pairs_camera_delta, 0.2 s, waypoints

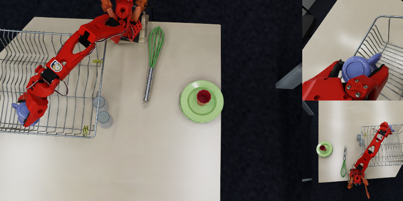R -338 43 1133, -50 72 47, -46 -69 56, 60. Camera 1262, 1 -22 -98

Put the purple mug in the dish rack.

position x=-26 y=-13 z=+55 rotation rx=+1.8 ry=+2.6 rz=+4.3 grip=-41
